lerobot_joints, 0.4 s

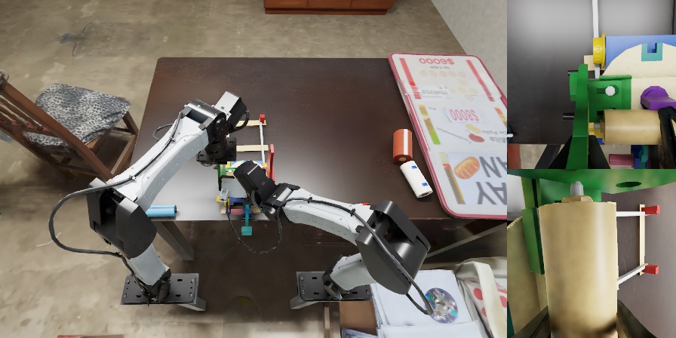R joints 49 84 46 -7 21 -56, 300 0 120, 70 26 -66, 69 0 73, 36. L joints -33 100 97 -76 -10 -32, 319 81 199, 26 4 -97, 0 -100 -4, 8. Camera -98 -2 843, 51 -2 -86, -2 -100 2
{"right_j1.pos": 49.0, "right_j2.pos": 84.3, "right_j3.pos": 46.4, "right_j4.pos": -7.4, "right_j5.pos": 21.1, "right_j6.pos": -56.3, "right_grip.pos": 36, "left_j1.pos": -32.5, "left_j2.pos": 99.9, "left_j3.pos": 97.4, "left_j4.pos": -76.1, "left_j5.pos": -9.9, "left_j6.pos": -31.6, "left_grip.pos": 8}

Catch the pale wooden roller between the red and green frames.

{"right_j1.pos": 49.3, "right_j2.pos": 84.5, "right_j3.pos": 46.5, "right_j4.pos": -7.4, "right_j5.pos": 21.0, "right_j6.pos": -56.1, "right_grip.pos": 0, "left_j1.pos": -32.8, "left_j2.pos": 100.2, "left_j3.pos": 97.4, "left_j4.pos": -73.6, "left_j5.pos": -7.4, "left_j6.pos": -31.4, "left_grip.pos": 0}
